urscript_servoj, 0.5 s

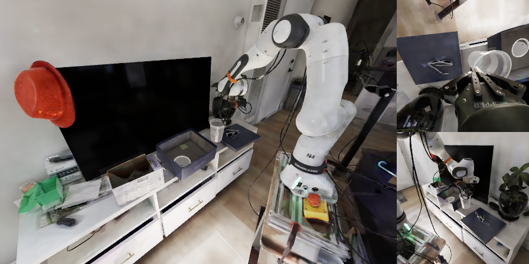R joints -30 21 -1 -124 10 147 -11, 487 -284 212, 4 8 -100, 48 87 9, 3. Camera 147 682 742, 42 -74 -53, -86 -51 3
servoj([-0.5262, 0.3749, -0.0245, -2.1648, 0.1808, 2.5608, -0.1952])
rq_move(247)

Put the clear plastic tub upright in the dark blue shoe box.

servoj([-0.5236, 0.3250, -0.0292, -2.1610, 0.1702, 2.5113, -0.1846])
rq_move(255)
